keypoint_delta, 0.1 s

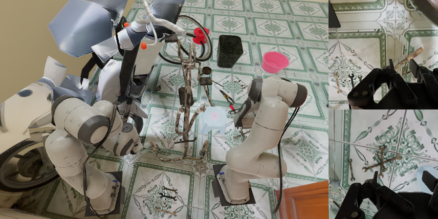R 617 1229 578, 16 98 -9, -99 16 0, 87. L -217 1156 389, 0 100 -1, 20 1 98, 39. Camera 1434, -2 85 53, 100 2 0

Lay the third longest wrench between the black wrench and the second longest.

R558567512481514510470493518 L500500500499500495501500504
